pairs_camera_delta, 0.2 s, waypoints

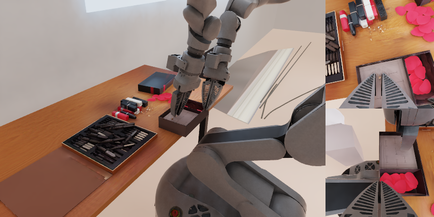R 177 -8 976, -24 96 14, -83 -28 49, 3. L 51 14 925, -22 81 55, 71 -25 66, 14. Camera 516, 0 -87 -49

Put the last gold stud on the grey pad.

R: position x=+0 y=+0 z=-1 rotation rx=+0.1 ry=+0.6 rz=+0.6 grip=-3 | L: position x=-3 y=-17 z=-5 rotation rx=-0.5 ry=+6.6 rz=+3.6 grip=+1
